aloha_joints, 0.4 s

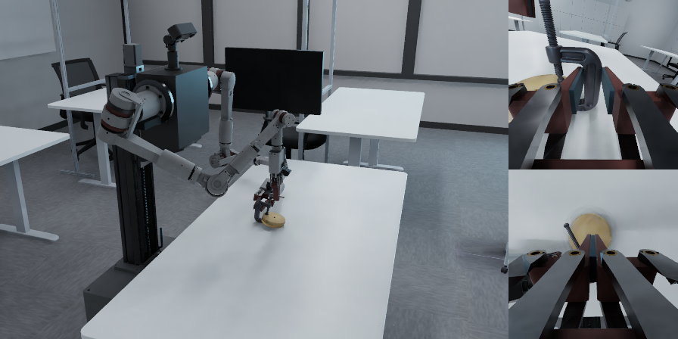R joints 153 -101 -127 -73 35 127 51, 432 -20 123, 1 -1 -100, 0 -100 1, 0. L joints -84 -85 116 -105 -81 66 68, 357 -7 64, -2 -99 -12, -98 -1 20, 22. Camera 954 -1671 865, -33 88 -34, 94 35 0
[-1.470, -1.478, 2.019, -1.830, -1.420, 1.157, 1.180, 0.28, 2.665, -1.767, -2.217, -1.283, 0.608, 2.218, 0.891, 0.00]

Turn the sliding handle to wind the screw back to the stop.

[-1.470, -1.477, 2.018, -1.830, -1.420, 1.158, 1.184, 0.00, 2.675, -1.818, -2.229, -1.249, 0.595, 2.211, 0.919, 0.00]
